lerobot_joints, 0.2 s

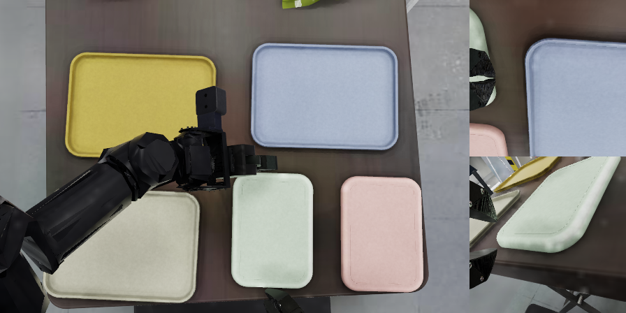R joints 36 -37 39 -95 -124 3 15, 116 -76 -115, 58 57 -58, -72 4 -69, 35. L joints -48 12 -85 -50 122 34 16, 381 -95 -117, 2 -58 -81, 2 -81 58, 3. Camera 300 -8 851, 10 -1 -99, -4 -100 1
{"right_j1.pos": 36.0, "right_j2.pos": -36.6, "right_j3.pos": 39.2, "right_j4.pos": -95.5, "right_j5.pos": -124.5, "right_j6.pos": 2.7, "right_j7.pos": 15.2, "right_grip.pos": 37, "left_j1.pos": -47.8, "left_j2.pos": 11.7, "left_j3.pos": -85.5, "left_j4.pos": -49.6, "left_j5.pos": 121.7, "left_j6.pos": 34.4, "left_j7.pos": 15.8, "left_grip.pos": 3}

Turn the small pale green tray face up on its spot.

{"right_j1.pos": 35.6, "right_j2.pos": -36.3, "right_j3.pos": 39.7, "right_j4.pos": -94.5, "right_j5.pos": -124.0, "right_j6.pos": 3.2, "right_j7.pos": 16.2, "right_grip.pos": 39, "left_j1.pos": -47.8, "left_j2.pos": 11.7, "left_j3.pos": -85.5, "left_j4.pos": -49.6, "left_j5.pos": 121.7, "left_j6.pos": 34.4, "left_j7.pos": 15.8, "left_grip.pos": 3}
